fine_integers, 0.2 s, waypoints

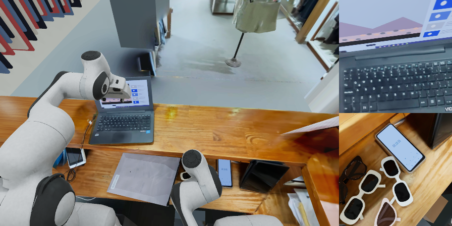R 223 -167 265, 14 -28 -95, -72 -68 10, 78. L 503 296 461, 15 2 -99, 2 -100 -1, 78. Camera -68 -27 1091, 62 4 -78, 7 -100 0
22305,-16665,26508,26817,-11312,3585,7800,50275,29639,46110,-31186,-222,-2355,7800

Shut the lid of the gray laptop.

21242,-12360,19433,24533,-14351,4427,7800,58965,29491,50496,-31143,-924,-2315,7800
